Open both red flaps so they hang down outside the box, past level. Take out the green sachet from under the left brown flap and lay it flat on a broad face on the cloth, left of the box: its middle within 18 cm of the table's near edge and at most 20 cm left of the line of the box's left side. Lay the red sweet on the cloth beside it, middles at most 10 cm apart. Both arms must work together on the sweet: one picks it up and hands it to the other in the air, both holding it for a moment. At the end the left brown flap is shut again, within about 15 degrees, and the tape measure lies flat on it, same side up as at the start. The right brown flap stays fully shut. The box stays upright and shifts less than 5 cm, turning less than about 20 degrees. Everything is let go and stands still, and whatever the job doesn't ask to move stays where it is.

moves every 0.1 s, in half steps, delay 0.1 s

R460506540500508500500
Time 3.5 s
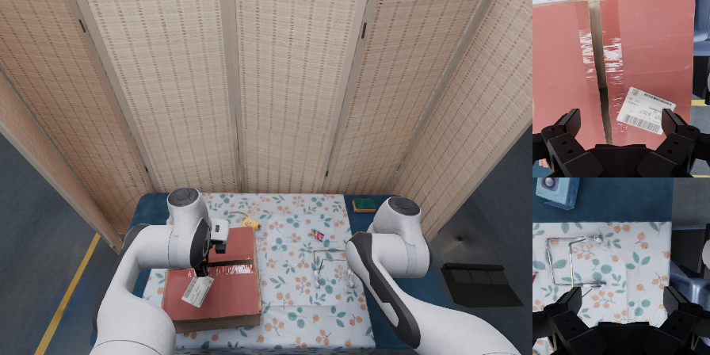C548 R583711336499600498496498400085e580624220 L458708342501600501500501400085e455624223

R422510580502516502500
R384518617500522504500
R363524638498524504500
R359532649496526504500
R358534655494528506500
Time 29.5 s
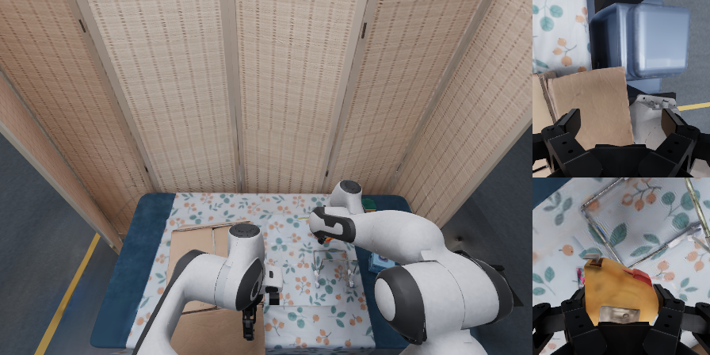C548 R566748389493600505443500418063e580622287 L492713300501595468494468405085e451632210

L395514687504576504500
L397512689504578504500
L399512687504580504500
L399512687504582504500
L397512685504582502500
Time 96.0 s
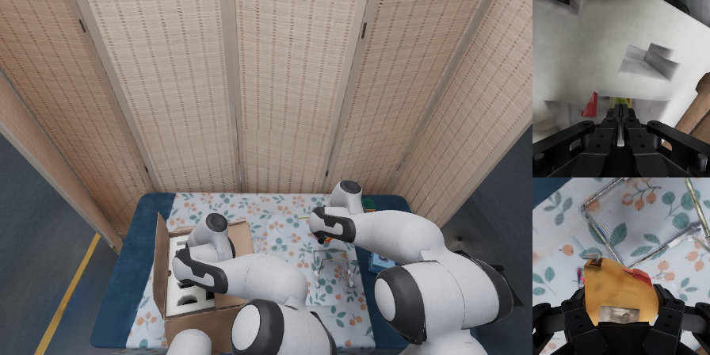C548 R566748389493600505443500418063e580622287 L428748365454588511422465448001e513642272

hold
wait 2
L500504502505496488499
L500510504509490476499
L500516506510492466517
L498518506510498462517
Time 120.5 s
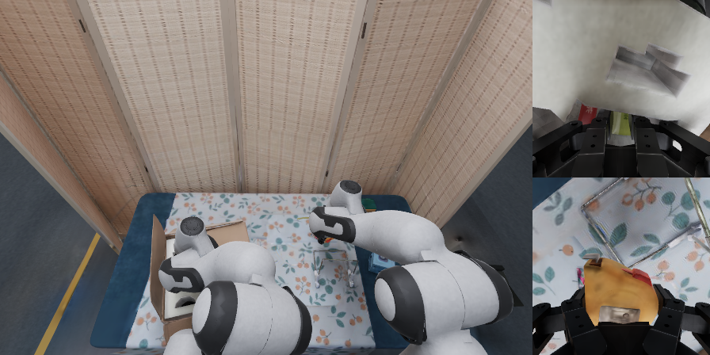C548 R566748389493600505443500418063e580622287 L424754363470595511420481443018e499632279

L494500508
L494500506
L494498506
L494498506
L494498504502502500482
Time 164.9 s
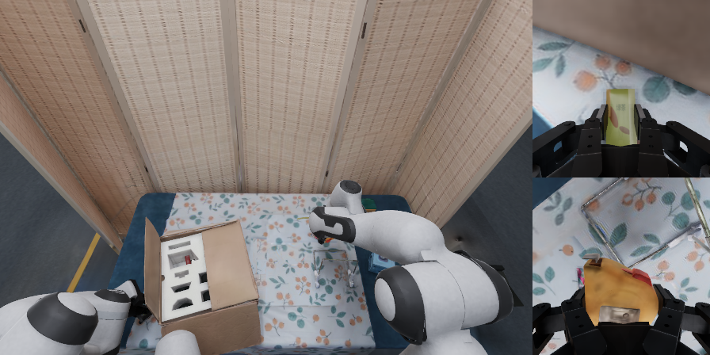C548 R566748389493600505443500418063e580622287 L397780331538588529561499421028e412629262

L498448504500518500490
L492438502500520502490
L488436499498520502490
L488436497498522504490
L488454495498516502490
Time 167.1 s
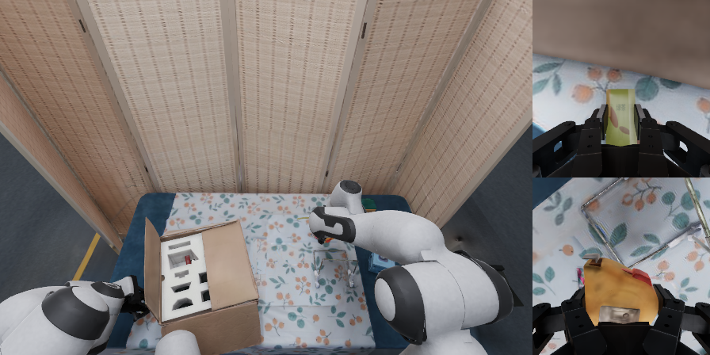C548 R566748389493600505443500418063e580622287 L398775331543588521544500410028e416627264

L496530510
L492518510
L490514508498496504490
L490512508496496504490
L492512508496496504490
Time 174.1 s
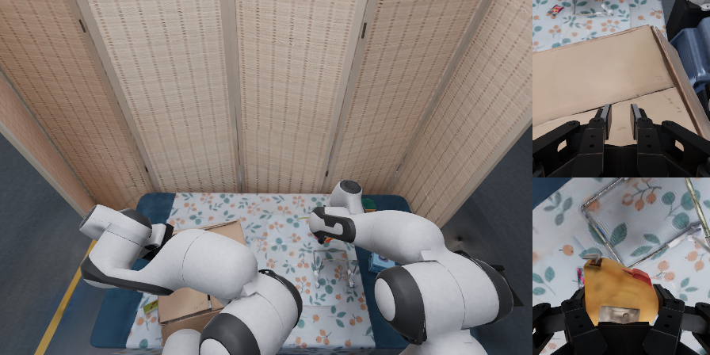C548 R566748389493600505443500418063e580622287 L441713341557582501498502400022e498631278

L334442492496492500500
L302432490496496498500
L288444488498500498538
L286462488498502498538
L286484486500504500535
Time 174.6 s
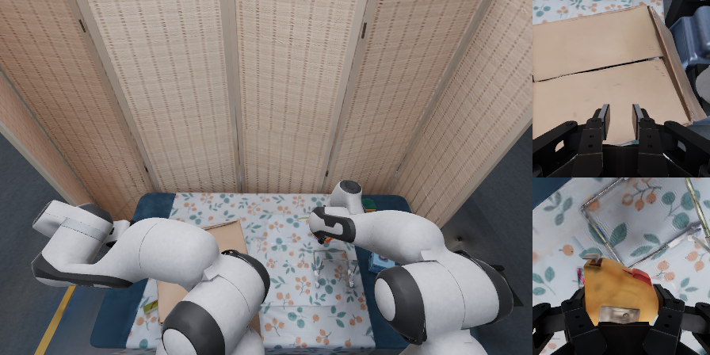C548 R566748389493600505443500418063e580622287 L415705338554584502504500400030e482625282

L286498486500504502526
L286504488502504502517
L284504490502500502507
L282506493504498502500
L278508497504496502500
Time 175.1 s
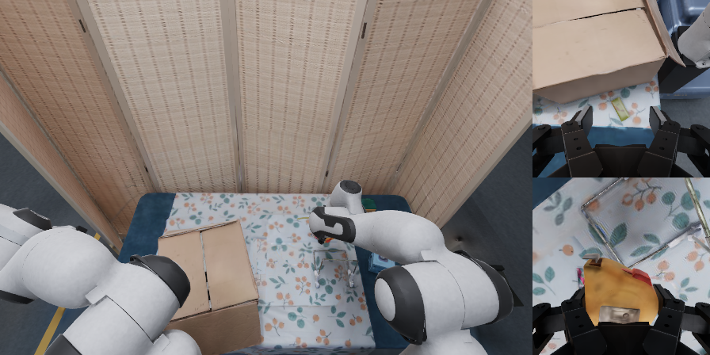C548 R566748389493600505443500418063e580622287 L380704331551586498499498400060e446619274

L334512506504494500500
L391516517504492498500
L443518519500492496500
L469514515496494500500
L478508509492496502500
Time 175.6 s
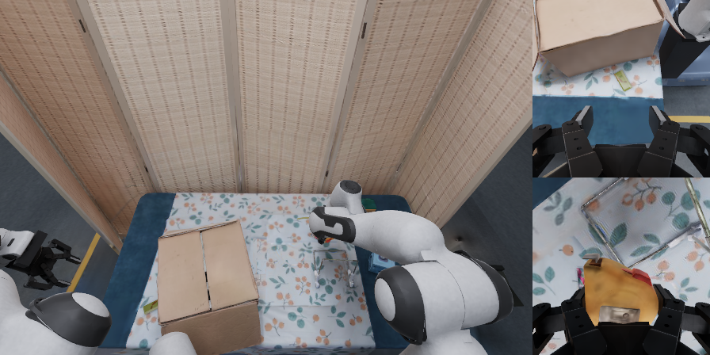C548 R566748389493600505443500418063e580622287 L358705331551586503499503400060e419625260

L478506501492496504500
L480506499494496502500
L484508495
L490508496
L496506496
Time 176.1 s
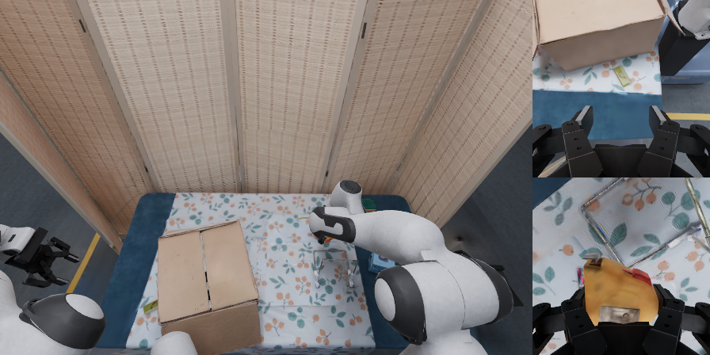C548 R566748389493600505443500418063e580622287 L356705332549587500501500400060e416626260

hold
hold
L502496502
L502496502
hold
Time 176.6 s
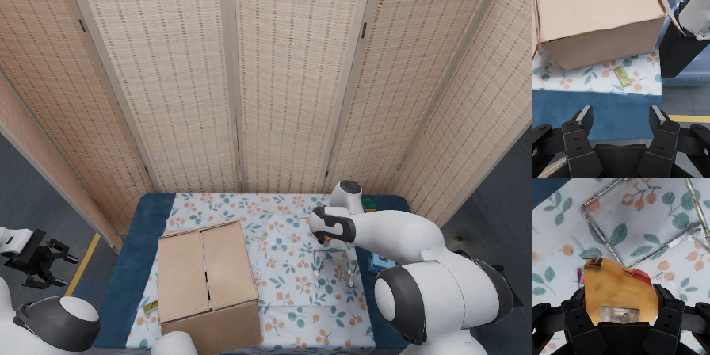C548 R566748389493600505443500418063e580622287 L355706332551586501501500400060e415627260

hold
L502500496
L502500496
L502500496
L502500496
L502500496
L502500496
L502500496
L502502496
L502504496
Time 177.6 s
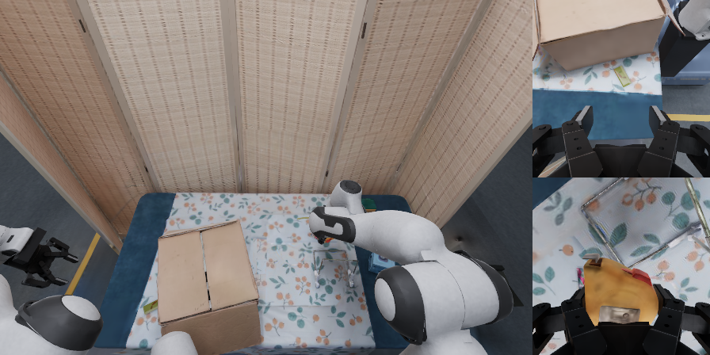C548 R566748389493600505443500418063e580622287 L355705332550587500501500400060e415627260

L502504498
hold
hold
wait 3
R451476486
R403452471
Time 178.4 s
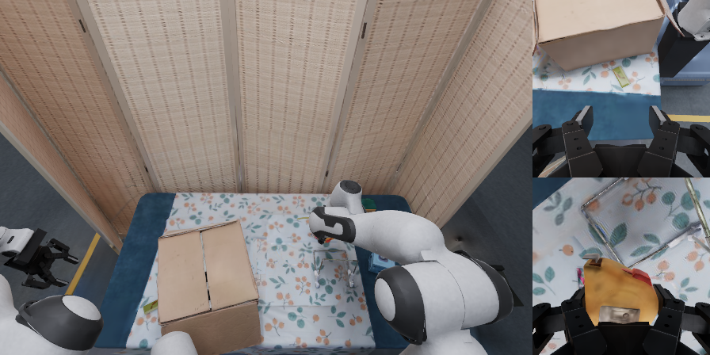C548 R565748389493600505443500418063e579622286 L356706331550586500501499400060e415627260

R360426457
R338408446
R339398438
R347398437
R351404437
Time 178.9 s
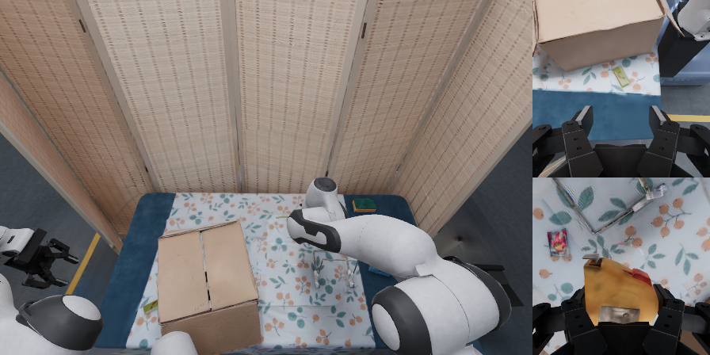C548 R539737383492600506445501417063e575620279 L356706331550587500501499400060e415627260

R351414439
R347430437
R345444432
R343464428496504498490
R343478426496504498490
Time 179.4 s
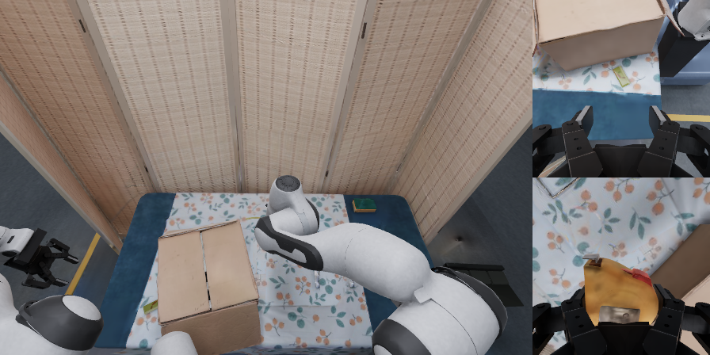C548 R509724371491599507444501417063e570618272 L355706331550587500501500400060e415627260

R343492426496504496490
R341502428496502496490
R339508430496502496490
R337510432496502498490
R335510434494502498490
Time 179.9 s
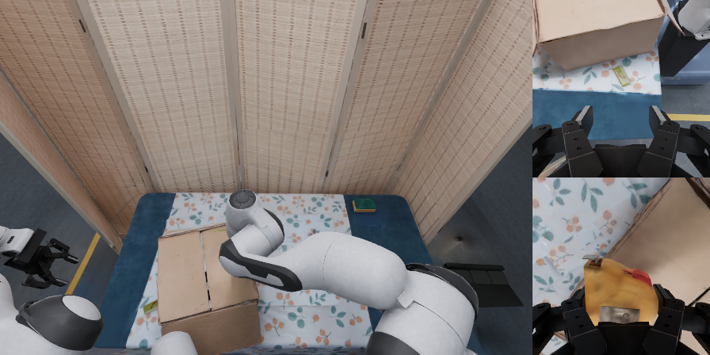C548 R479722356491599507444501417063e564620274 L355706331550587500501500400060e415627260

R333510436494504496490
R331510438496504496490
R329512438496504496490
R347526445
R364540453496502496490
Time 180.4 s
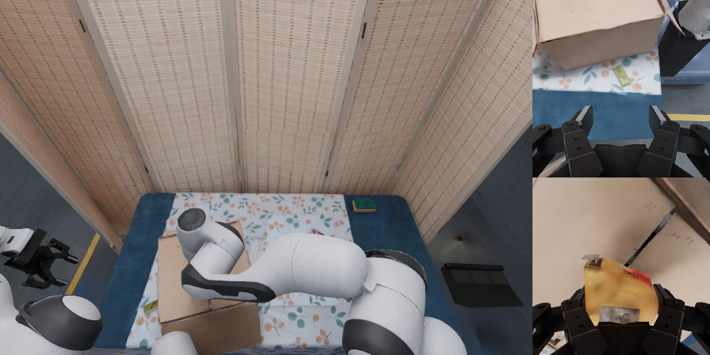C548 R449724341491599506444500417063e555625283 L355706331550587500501500400060e415627260

R411558478
R448572495
R477566511
R487554515
R487530513e478514503
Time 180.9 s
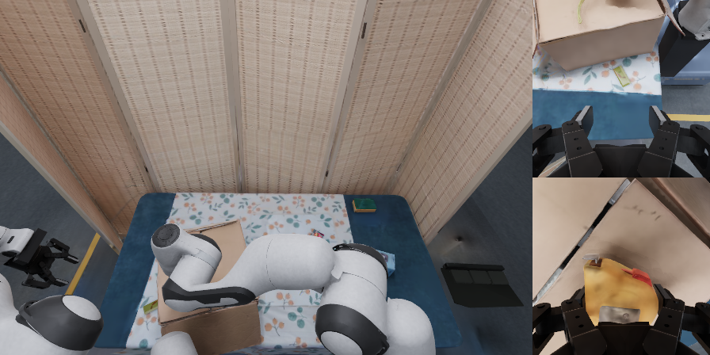C548 R436735335493600504444499417063e545633290 L355706332550587500501500400060e415627260

R486512509e482508495
R484498503
R484494499
R488494499
R490496502
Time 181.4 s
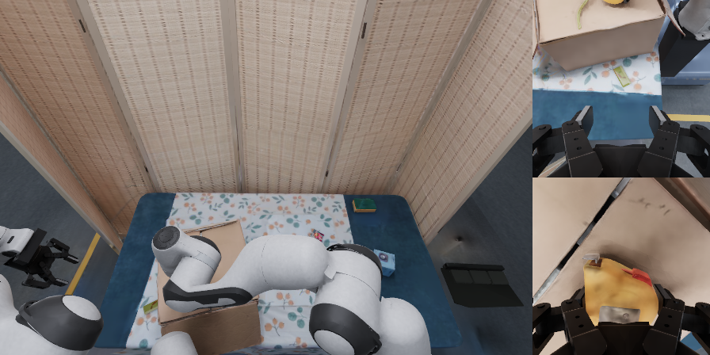C548 R435738337494600505444500417063e543634291 L355706332550587500501500400060e415627260

R494498502
hold
hold
hold
hold
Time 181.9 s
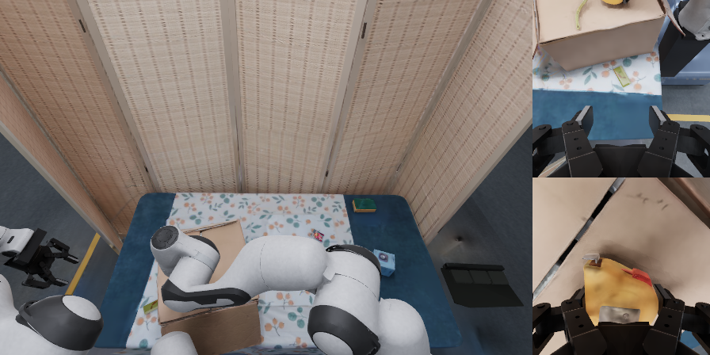C548 R434737337493600505443500418063e542635290 L355706332550587500501500400060e415627260

hold
R500502498500500500522
R500502498500500500522
R500500498500500500521
R500502498500500500513
hold
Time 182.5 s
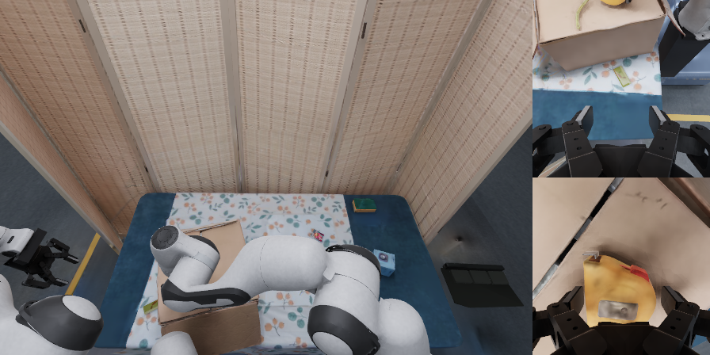C548 R434737337493600505443500418083e542635290 L355706332550587500501500400060e415627260

hold
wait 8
R502462500
R502424500
R529398513
R561382527
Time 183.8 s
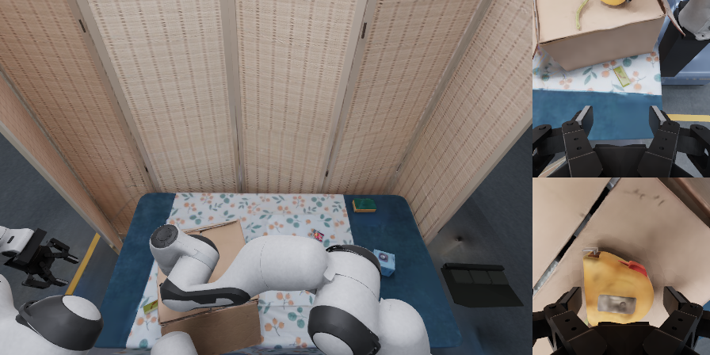C548 R433734337491599506442500418085e543634290 L355706332550587500501500400060e415627260

R614408550498496494500
R655442568496494492500
R682474577496494492500
R697494576494492492500
R699498572496492492500
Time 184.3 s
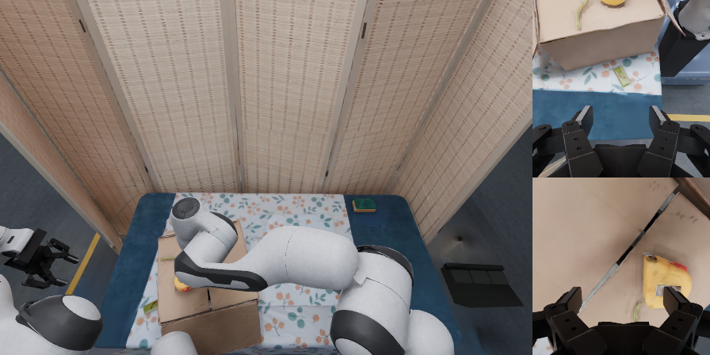C548 R451722350492600505441499419085e553627285 L355706332550587500501500400060e415627260

R695496570498492494500
R689492567498492496500
R685490565500492496500
R681490567500492498500
R679492567500492498500
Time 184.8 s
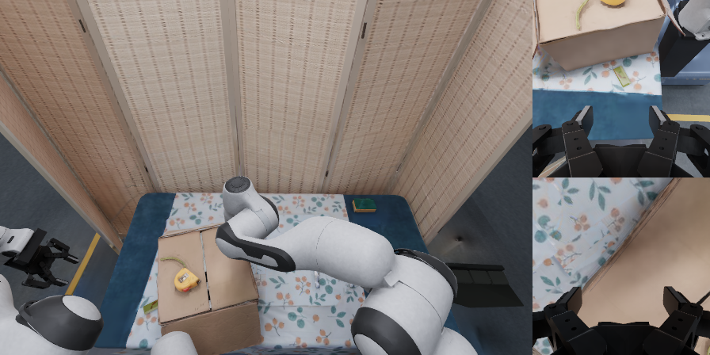C548 R484722367495600503442500419085e563622281 L355706332550587500501500400060e415627260

R677492567498492498500
R675494567498492498500
R673494566498492498500
R671494566496492498500
R671494566496492498500
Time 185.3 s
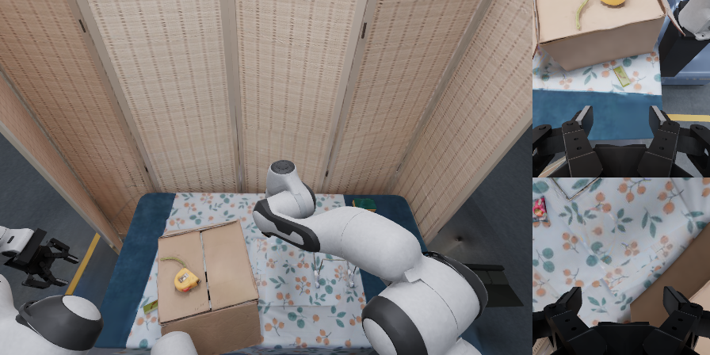C548 R517722384497600503442501418085e570621281 L355706332550587500501500400060e415627260

R669492568494490498500
R665492570494490498500
R661492576492490498500
R656514580492492498471
R652536581492490498471
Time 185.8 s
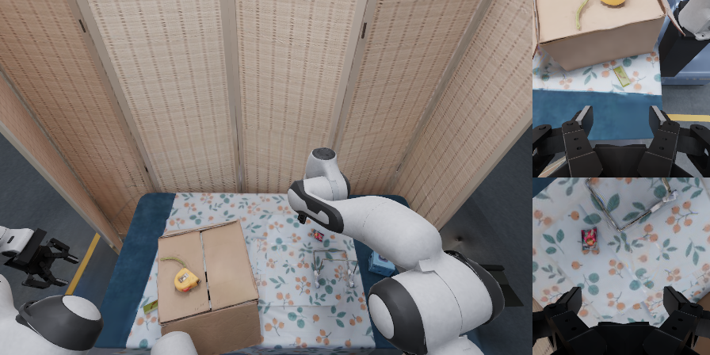C548 R549721398499600504443502418083e575622285 L355706332550587500501500400060e415627260

R621578568492490498476
R592612552492492498484
R550638536494492498493
R523652525496492498500
R509656516498490498500
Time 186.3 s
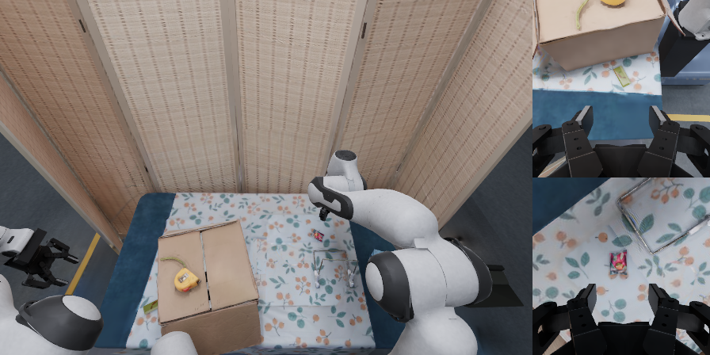C548 R568737407499600500443500418055e579628297 L355706332550587500501500400060e415627260

R508656510500492498500
R508608504500492498500
R508558502500492498500e493522526
R510516502500494498500e492506508
R510490504502494496500
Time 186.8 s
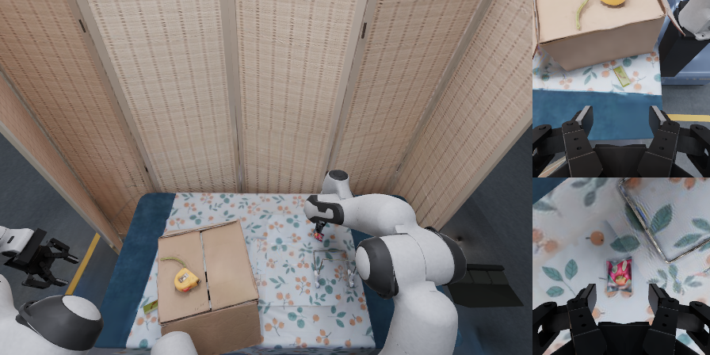C548 R568761408499600499444498417055e579636309 L355706332550587500501500400060e415627260

R506486504502494498500
R506486502502494500500
R506488500
R504492500
R502496498
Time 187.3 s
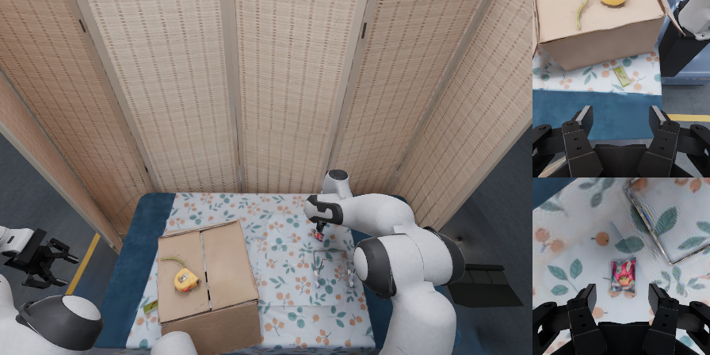C548 R569760409500600500446500416055e578636308 L355706332550587500501500400060e415627260

R498500496
R496502494
R498502494
R500502494
R500502494
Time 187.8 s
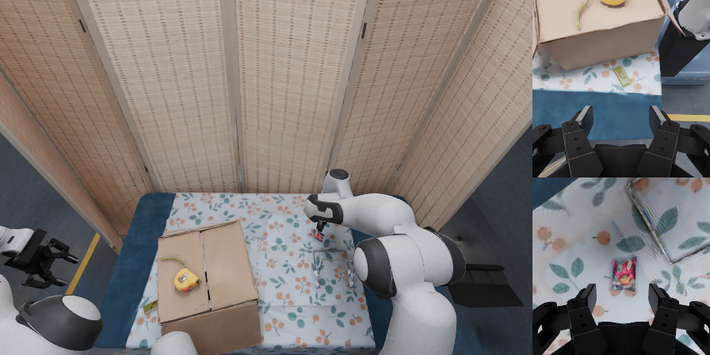C548 R569760409499600501447500415055e578636308 L355706332550587500501500400060e415627260

R500502494
R500502496
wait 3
R500530498
R500560498498504500500
R500582500
R500580508
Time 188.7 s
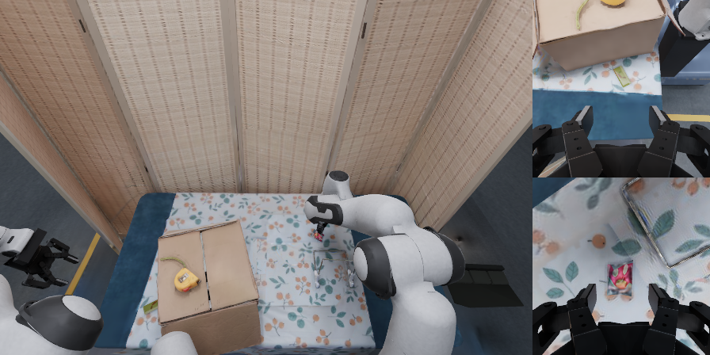C548 R569763407499600499447499416055e578636309 L355706332550587500501500400060e415627260

R499578514
R497568518504504498500
R497558520506504498500
R495546522506504498500
R495540522506504498500
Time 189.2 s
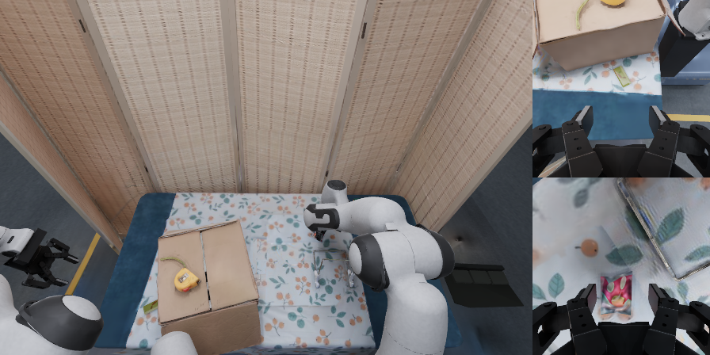C548 R570774406499600497446498416055e578641314 L355706332550587500501500400060e415627260

R497534522506504498500
R497532522506504498500
R497532522504504498500
R497532522504504498500
R497534522504504498500
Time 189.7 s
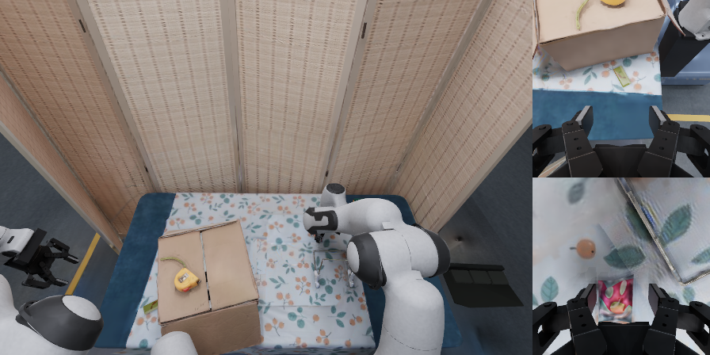C548 R570779406499600498446498416055e578643316 L355706332550587500501500400060e415627260

R497528524506504498500
R497524526506504498500
R497518526506504498500
R497514524504504498500
R497512524504504498500
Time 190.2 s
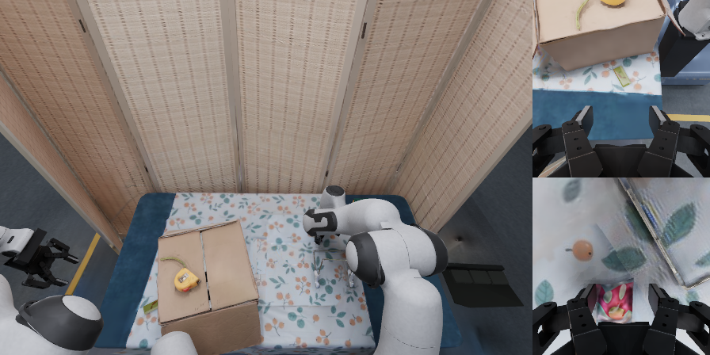C548 R569781406499600498446498416055e578644317 L355706332550587500501500400060e415627260

R497512524504504498500
R499512522504504498500
R499512516502504498479
R502508510502502498479
R502502504502500500482
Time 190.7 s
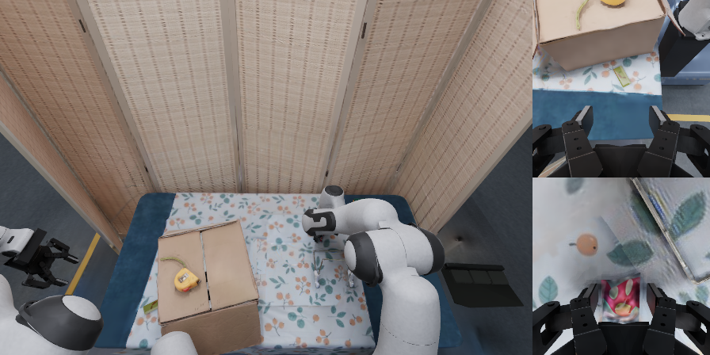C548 R569782409500600500445500417047e577646318 L355706332550587500501500400060e415627260

R500500498500500500492
R498502494
R498502494
R498502494
R498502494
R498502494
R498502494
R498502494
R498502494
R498502494
R498502494
R498502494
R498502494
R498502494
R498502494
R498502494
R498462494 L536498510
R498422494 L573496520
R496382494 L605494527
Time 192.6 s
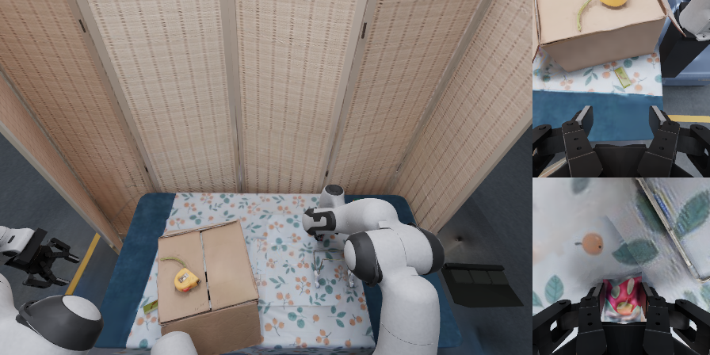C548 R569781410500600501444500417037e577645317 L357705333551586501501501400060e417626261

R498348490 L621494526496500506500
R487324477500488508500 L625496520494500510500
R476314465501476516500 L623500514493500512500
R451308446504456532500 L622502510491500512500
R435306431508440544500 L618506508491500514500
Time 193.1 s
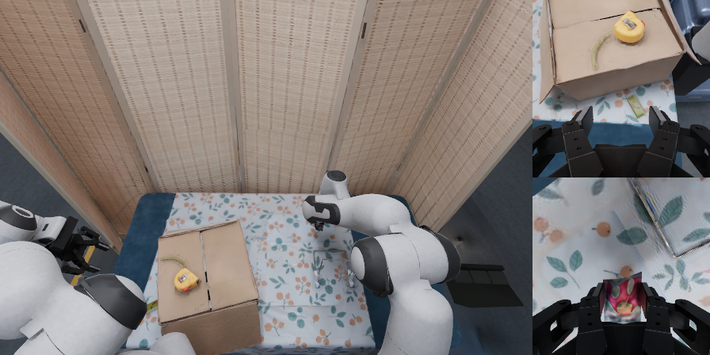C548 R565759411497600503449501414037e578636308 L379703342555584503501503400060e435620268

R426306420511428553500 L618504506491500512500
R420308414513422553500 L622500508494502510500
R410332408514430547500 L624496508494502510500
R400356405512438541500 L626494510496502508500
R389394402509456526500 L628492512498500508500
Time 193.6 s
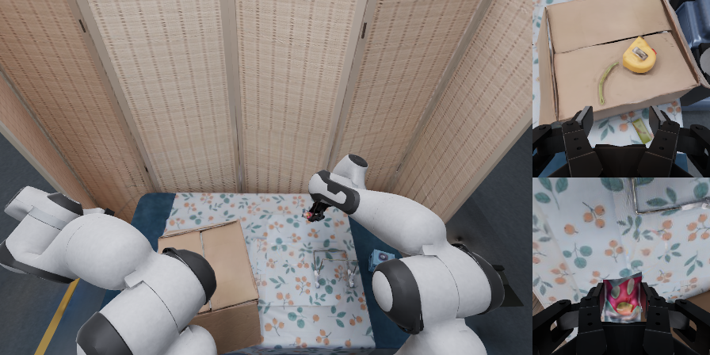C548 R549728401466594502486497401037e580624290 L401703348553585502501501400060e461620280

R385424402505472516500 L628492512498500508500
R381448400504484508500 L626492512498500506500
R381460398502488506500 L625492514498500506500
R383464400502494504500 L627492516
R384464406 L627492518496496504500
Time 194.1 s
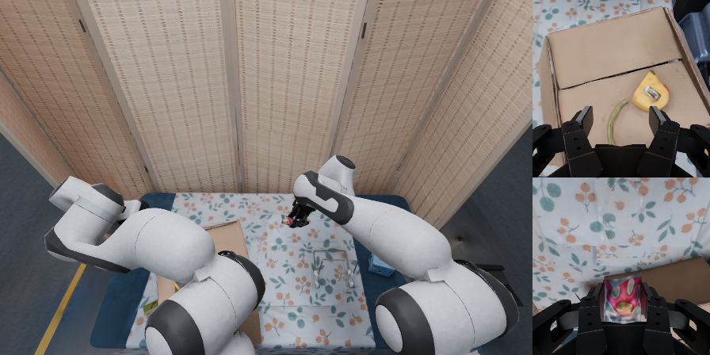C548 R526718386459591498501498400037e576619278 L424701353551586501499502400060e482624281

R386466410 L629492518496496504500
R386466412 L629492518496494502500
R425472436 L629492518496494502500
R462476460 L627492516496494502500
R495482482 L627492516496494502500
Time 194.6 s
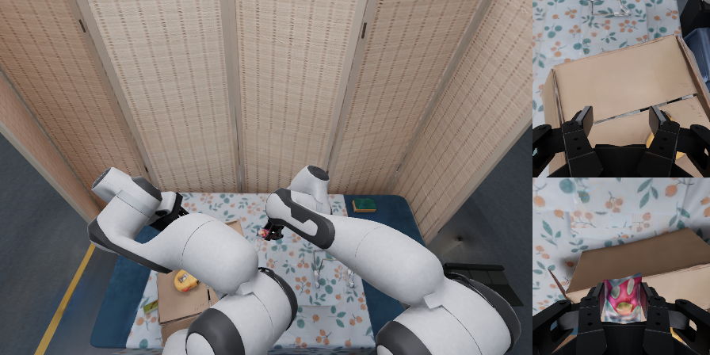C548 R505715372459591497502498400037e572618269 L447700360551586500499501400060e497630277

R508484494 L627492518496496502500
R508486496 L627492518
R506484494 L627494520
R506484494 L627496520496496502500
R504488494 L627496522496496502500
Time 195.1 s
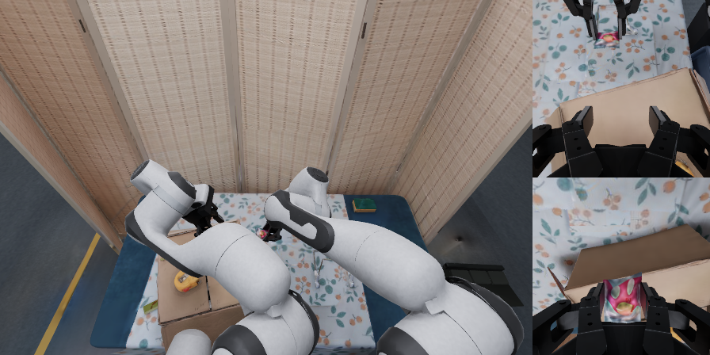C548 R505714371458591499500499400037e572617267 L469698365551586501499502400060e506635270

R502492494 L625494526496496504500
R500498494 L625492530496496504500
R500502496 L587494522498496504500
R498504498 L551496515498496504500
L520498507498494504500
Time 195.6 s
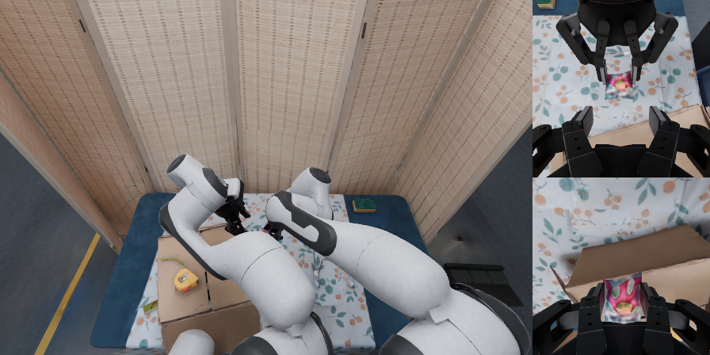C548 R505712370458591500500500400037e572617265 L490698370551586500498501400060e512639264

L506498504498494502500
L504500504
L504500504
L504500504
L504500502
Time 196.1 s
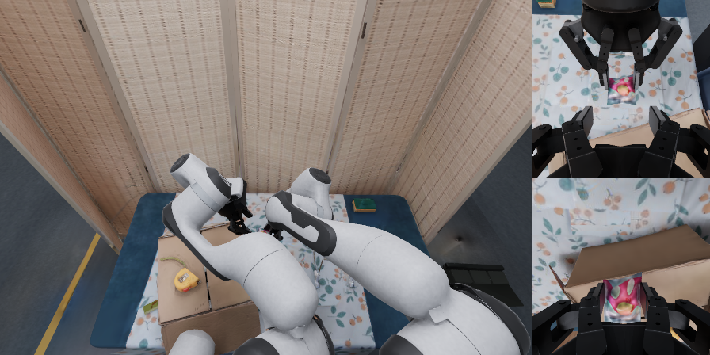C548 R505712370458591500501500400037e572617265 L491697370551586500500500400060e512639264

L504500502
hold
hold
hold
hold
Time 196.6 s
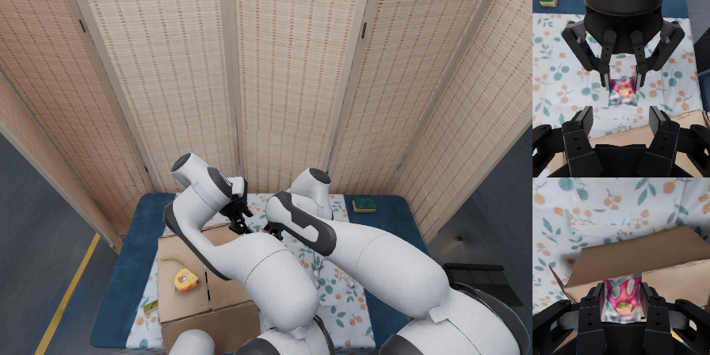C548 R505713370458591500501500400037e572617265 L492697370550587500501500400060e513640264

hold
R498498504
R498496504
R498496504
hold
hold
